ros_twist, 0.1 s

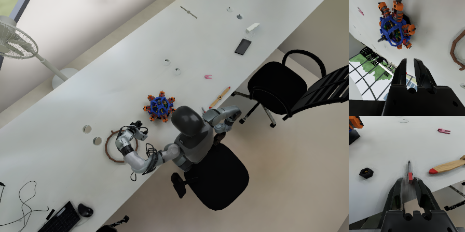R 73 -243 9, 83 -23 -50, -27 -96 -2, 23. L 287 168 201, 35 -54 -76, 5 83 -56, 15. Camera -76 196 1235, 23 -20 -95, -68 -74 -1

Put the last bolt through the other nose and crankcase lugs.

right_twist: {linear: {x: -0.002, y: -0.004, z: 0.006}, angular: {x: 0.03, y: -0.02, z: -0.05}}
right_gripper: {position: 0.005}
left_twist: {linear: {x: 0.000, y: 0.000, z: 0.000}, angular: {x: 0.00, y: 0.00, z: 0.00}}
left_gripper: {position: 0.015}
